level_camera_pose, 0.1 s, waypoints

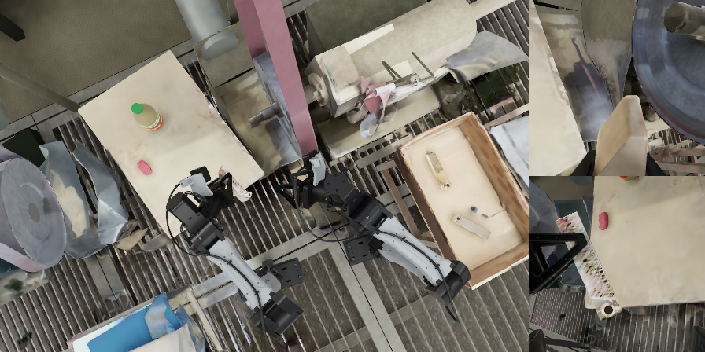R 61 1224 66, -84 48 25, 54 71 45, 71. L -108 1277 81, 31 59 75, 76 -62 18, 19. Camera 1487, 0 100 7, 100 0 0
R515806266416548525554571545071 L473819270531559575576438518019

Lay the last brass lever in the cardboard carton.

R499817264410543506533558575072 L473819270531559575576438517000
